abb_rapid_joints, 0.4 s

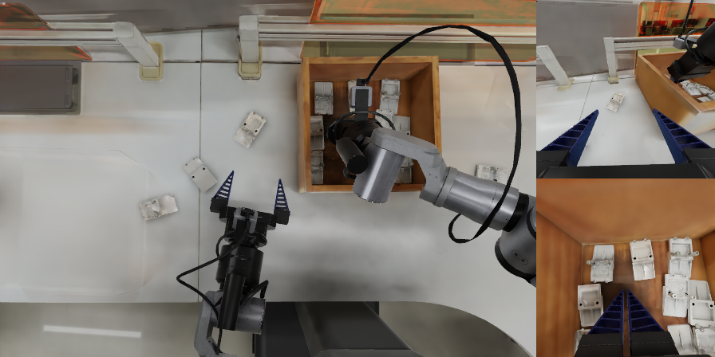R joints -71 -18 77 -66 -37 62 -12, 489 -1 49, 51 3 -86, 1 -100 -3, 9. L joints 31 17 -12 -117 14 2 95, 342 215 120, 95 -16 -27, -17 -99 0, 103. Camera 303 204 952, 5 -2 -100, 0 -100 2
T_ROB_R: MoveAbsJ [-71.0,-17.7,76.7,-66.2,-37.3,61.8,-12.3], vmax, fine, tool0;
T_ROB_R: g_MoveTo 8.9;
T_ROB_L: MoveAbsJ [30.8,17.3,-12.4,-116.6,14.5,1.9,94.6], vmax, fine, tool0;
T_ROB_L: g_MoveTo 103.4;

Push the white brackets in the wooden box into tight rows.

T_ROB_R: MoveAbsJ [-70.3,-14.4,78.1,-57.5,-27.4,52.6,-7.6], vmax, fine, tool0;
T_ROB_R: g_MoveTo 0.0;
